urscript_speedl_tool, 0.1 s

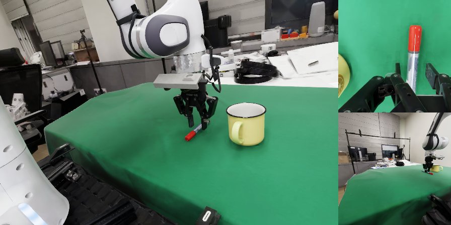R 42 278 546, -1 100 -2, -79 0 61, 42. Camera 306, -6 38 92, 99 17 0

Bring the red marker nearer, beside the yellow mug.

speedl(in_tool([-0.002, -0.001, -0.243, 0.00, 0.00, 0.00]), a=5)
rq_move(134)
